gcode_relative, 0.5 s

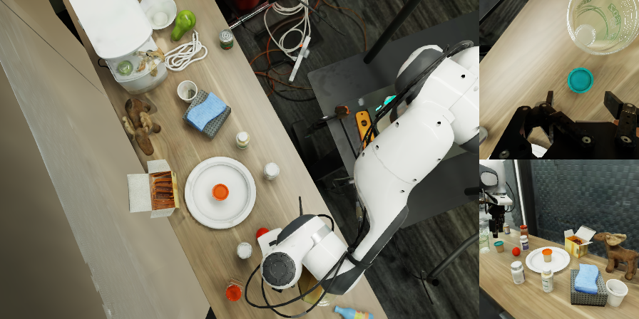R 504 292 112, -14 12 -98, 64 77 0, 72. Camera 592 142 1321, -4 -14 -99, -95 32 0

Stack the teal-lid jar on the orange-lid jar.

G91 G1 X-3.7 Y8.0 Z-9.3 A0.3 B0.0 C-0.2 S72.4
